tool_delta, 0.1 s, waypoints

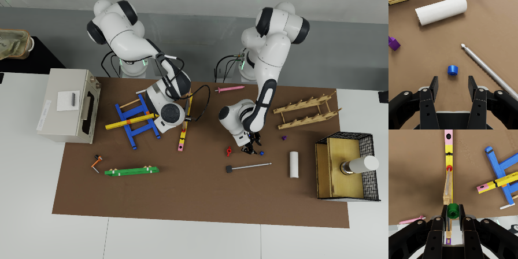R -77 1203 397, 4 97 25, -99 0 17, 21. L 339 1400 285, 61 71 -37, -52 0 -86, 51. Camera 1449, 0 96 27, 100 0 0

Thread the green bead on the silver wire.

R506488519499500499479 L500500501500500500499
